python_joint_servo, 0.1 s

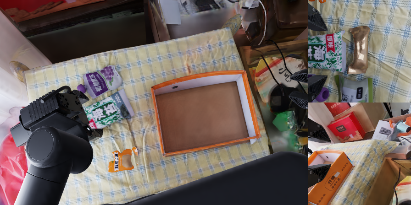R joints 68 -67 -23 -103 -160 33 0, 260 -338 145, 55 59 -59, -74 0 -68, 45. L joints 0 23 -29 -105 128 -42 75, 326 158 19, 6 -24 -97, 98 22 1, 86. Camera 154 28 935, 18 -4 -98, -23 -97 0
right.servo_j([1.194, -1.161, -0.402, -1.794, -2.792, 0.574, 0.006])
right.gripper.move(0.045)
left.servo_j([0.008, 0.398, -0.514, -1.840, 2.228, -0.733, 1.307])
left.gripper.move(0.086)

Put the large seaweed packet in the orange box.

right.gripper.move(0.044)
left.servo_j([-0.002, 0.406, -0.531, -1.822, 2.263, -0.737, 1.278])
left.gripper.move(0.087)
